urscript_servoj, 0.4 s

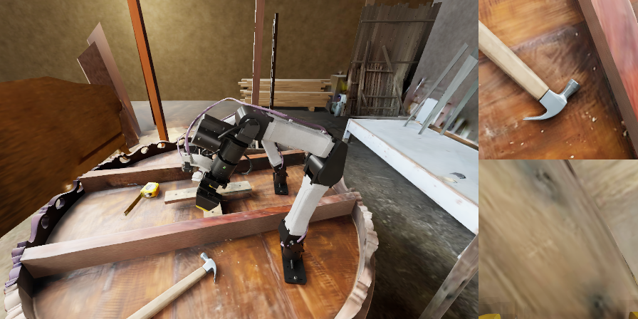R joints 17 116 92 -64 -7 -61, 373 -91 76, 1 14 -99, 98 -21 -2, 53. L joints 13 77 97 -82 5 12, 277 270 305, 48 1 -88, -1 -100 -1, 94. Camera 149 713 663, 7 -87 -48, -100 -8 0
servoj([0.2915, 2.0211, 1.6132, -1.1092, -0.1295, -1.0673]) # right
rq_move(113) # right
servoj([0.2200, 1.3376, 1.6876, -1.4343, 0.0957, 0.2079]) # left
rq_move(0) # left

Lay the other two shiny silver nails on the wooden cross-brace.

servoj([0.2913, 2.0044, 1.7154, -1.2253, -0.1296, -1.0675]) # right
rq_move(115) # right
